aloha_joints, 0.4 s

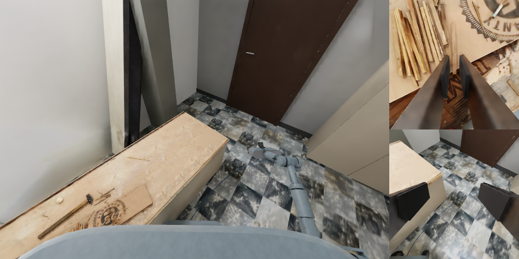R joints 114 -76 -87 -79 16 51 -8, 635 -432 252, 74 -4 -67, -1 -100 5, 88. L joints -45 -86 74 -104 -22 33 10, 105 604 40, 38 7 -92, 18 -98 -1, 15. Base. Camera 72 0 1016, 69 0 -72, 1 -100 1
[-0.782, -1.500, 1.297, -1.817, -0.385, 0.582, 0.177, 0.17, 1.995, -1.322, -1.514, -1.372, 0.271, 0.882, -0.134, 1.00, 0.000, 0.000, 0.000]

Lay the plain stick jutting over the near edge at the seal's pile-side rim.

[-0.785, -1.500, 1.298, -1.811, -0.387, 0.575, 0.177, 0.17, 1.995, -1.322, -1.514, -1.372, 0.271, 0.882, -0.134, 1.00, 0.000, 0.000, 0.001]
